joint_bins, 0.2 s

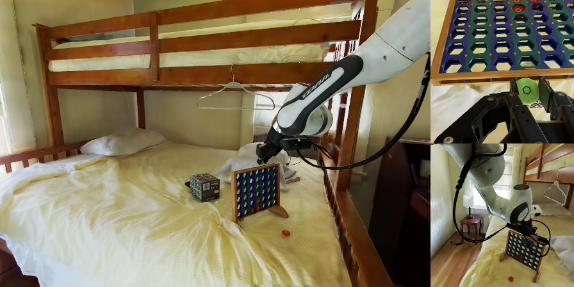R joints -14 10 2 -125 6 165 -4, 661 -136 272, 49 -6 -87, 21 98 4, 30. Camera 181 592 522, 71 -67 -21, -68 -73 2

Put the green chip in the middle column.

130 130 127 130 124 129 131 0
